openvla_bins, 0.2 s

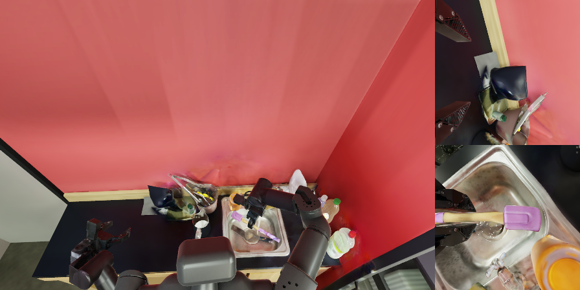R 202 469 1206, 3 73 68, 57 -57 59, 21. L -487 411 1058, 27 -16 95, 95 22 -23, 103. Camera 1286, -3 -68 -73

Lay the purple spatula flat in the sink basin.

128 150 152 128 129 128 0 128 128 128 128 128 128 255
